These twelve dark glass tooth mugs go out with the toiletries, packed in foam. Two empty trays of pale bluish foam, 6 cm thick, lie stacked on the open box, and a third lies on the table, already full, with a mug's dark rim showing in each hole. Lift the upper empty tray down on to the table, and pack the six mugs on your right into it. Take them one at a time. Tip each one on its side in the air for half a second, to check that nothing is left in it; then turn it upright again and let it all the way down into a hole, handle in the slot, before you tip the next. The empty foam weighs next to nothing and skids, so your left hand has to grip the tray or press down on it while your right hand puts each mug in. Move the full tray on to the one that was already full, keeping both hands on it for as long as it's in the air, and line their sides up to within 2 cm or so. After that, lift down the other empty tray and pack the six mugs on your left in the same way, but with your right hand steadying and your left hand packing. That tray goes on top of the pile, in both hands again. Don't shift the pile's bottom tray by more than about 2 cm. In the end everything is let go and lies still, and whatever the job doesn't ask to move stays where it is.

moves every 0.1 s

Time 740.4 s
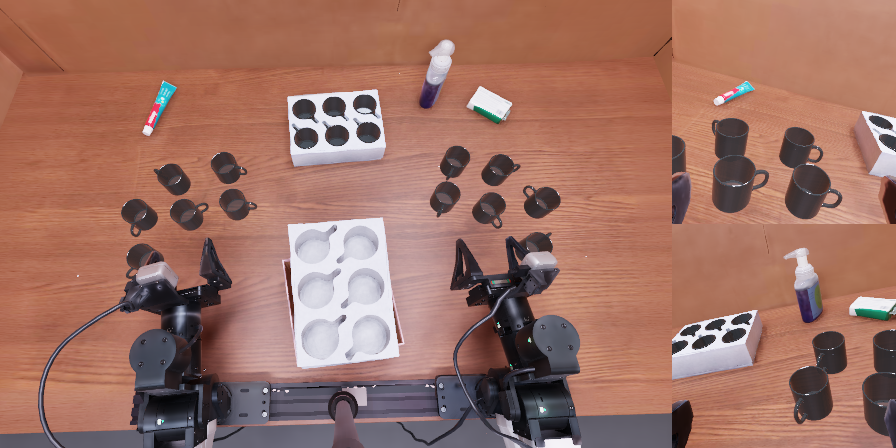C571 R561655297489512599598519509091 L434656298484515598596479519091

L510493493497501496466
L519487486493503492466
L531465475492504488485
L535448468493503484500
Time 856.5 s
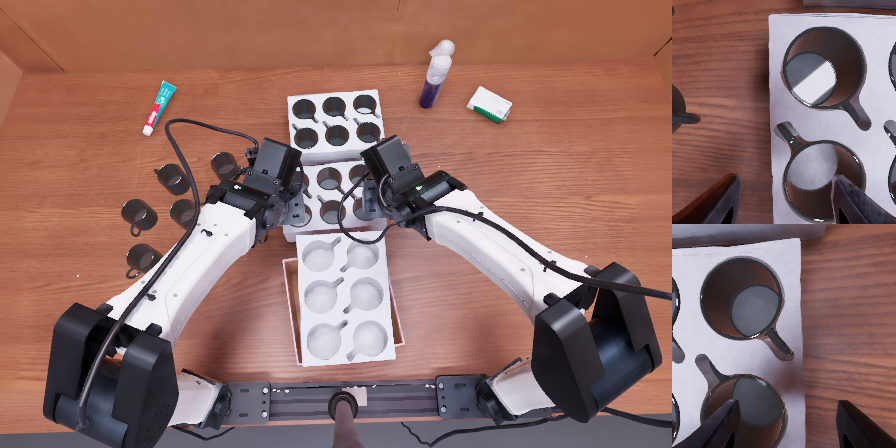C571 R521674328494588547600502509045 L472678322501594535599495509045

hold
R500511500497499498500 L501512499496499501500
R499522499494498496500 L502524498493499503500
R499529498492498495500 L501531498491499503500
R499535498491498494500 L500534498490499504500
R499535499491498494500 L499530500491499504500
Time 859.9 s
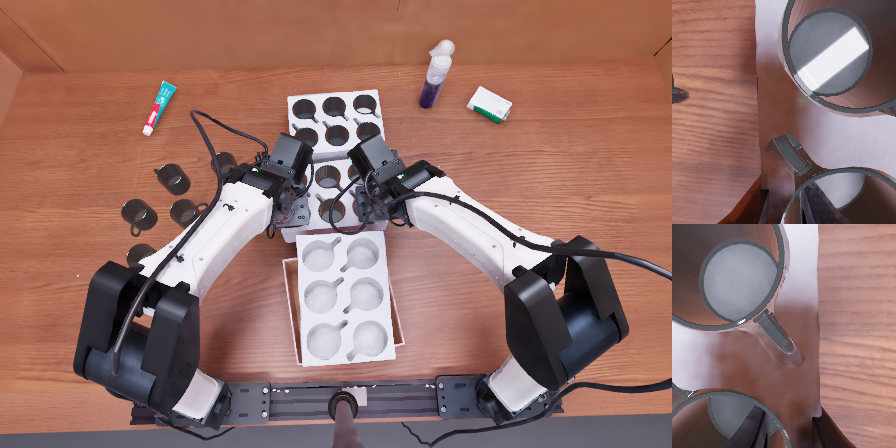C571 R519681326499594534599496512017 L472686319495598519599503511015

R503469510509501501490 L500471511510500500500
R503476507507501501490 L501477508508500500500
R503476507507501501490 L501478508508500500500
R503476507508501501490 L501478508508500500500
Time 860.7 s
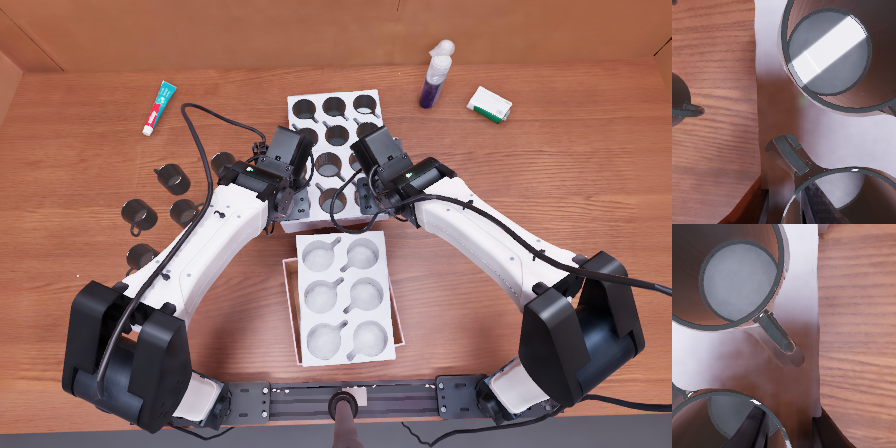C571 R520673328499591542599495512017 L473678322495596527599502511015

hold
hold
R501488511 L500488512
R501475522 L501476522
R501476537 L503476538
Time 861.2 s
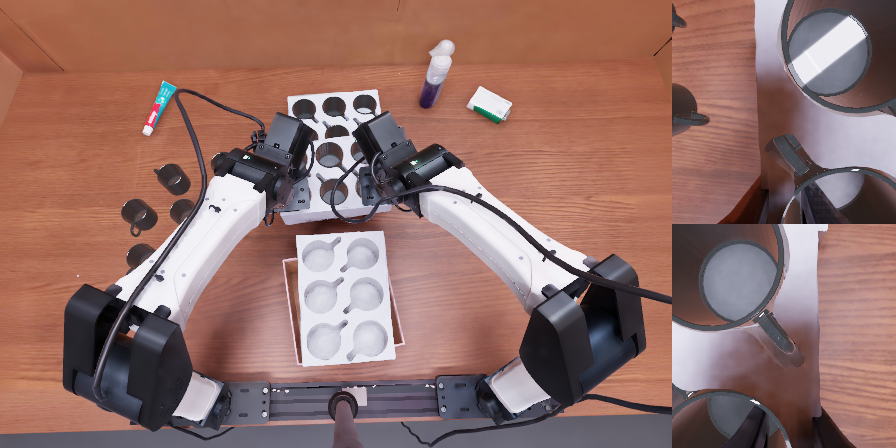C571 R521665332500590544599495512017 L474670327496595530599501511015

R500490546 L502490545
R499510546496500501490 L501509545496500501500
R498519545494500502490 L501517543494500501500
R498519545494500502490 L501518544494500501500
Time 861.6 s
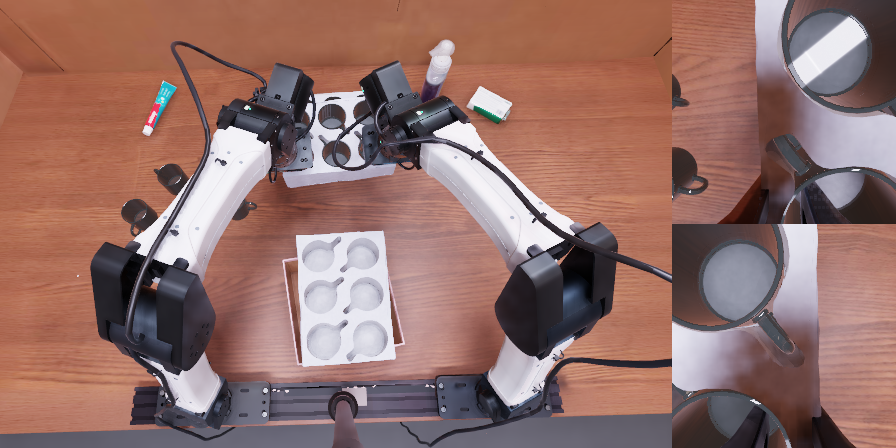C571 R522661347500589546599494511017 L475666341496595532599501511015

R498517547495500502490 L501516546495501500500
R498517548496499502490 L501516547496501500500
R498518548496499502490 L501517546496501500500
R498525539494499502490 L502524537494500500500
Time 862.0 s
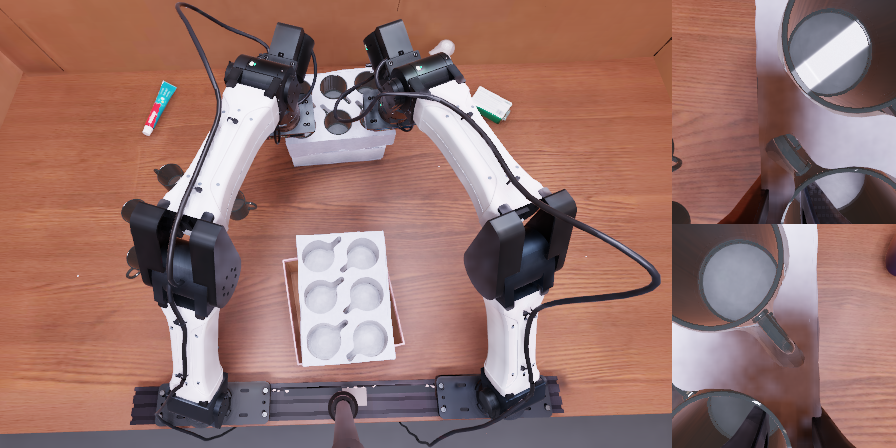C571 R523660365500589545599494511017 L476666359496595532599501511015

R497532531493500502490 L501530530493501500500
R497538517491500502490 L501536516491501500500
R496540508491500502490 L500539507491501500500
R496538501492500502490 L500537500491501500500
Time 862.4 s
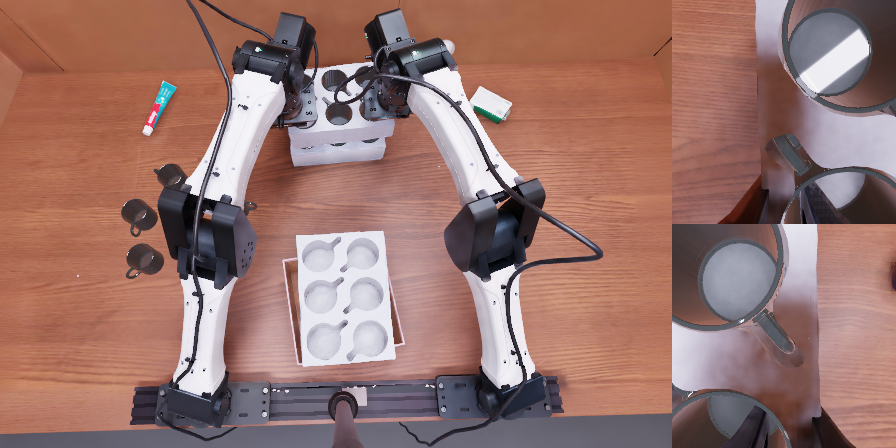C571 R524665371501591542599494511017 L476671365496596528599501511015

R495535499493500502490 L499534498492501500500
R496530499494500502490 L499528498494501500500
R495529498494500502490 L499527497494501500500
R495529498494500502490 L499528496493501500500
